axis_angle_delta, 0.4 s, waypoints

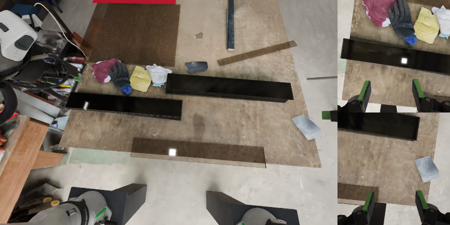R 362 -438 284, 34 2 -94, 14 -99 3, 69. L 422 357 295, 35 1 -94, 17 -98 5, 69. Camera 188 0 675, 35 7 -93, 8 -100 -4

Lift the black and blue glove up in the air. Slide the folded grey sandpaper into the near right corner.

right position: 1.0 -3.1 -6.8; rotation: -0.18 0.72 0.66 7.3; gripper: 5.7
left position: 4.3 -1.8 -5.9; rotation: -0.17 0.70 0.69 6.6; gripper: 5.8
